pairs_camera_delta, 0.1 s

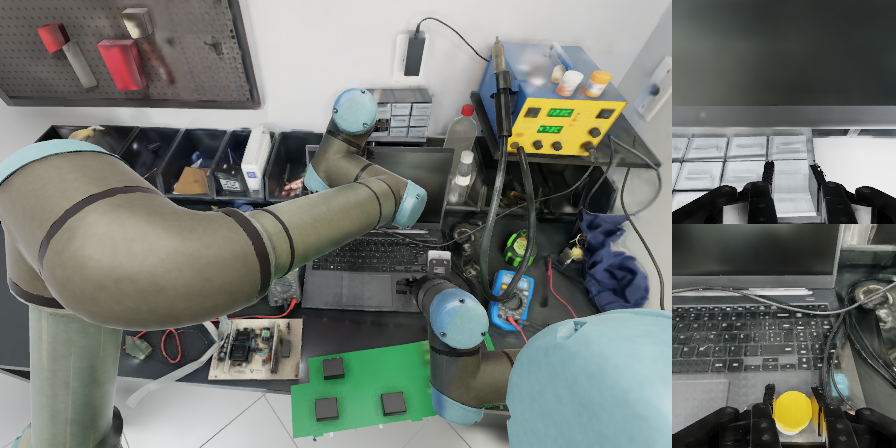R 199 135 790, 8 -2 100, 100 5 -8, 31. L 62 -247 871, 9 -19 98, -100 -4 9, 30. Camera 760, -3 -63 -78

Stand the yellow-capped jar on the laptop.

R: position x=+0 y=-1 z=+0 grip=-26 | L: position x=+0 y=+0 z=+0 rotation rx=+0.0 ry=+0.1 rz=+0.0 grip=-25
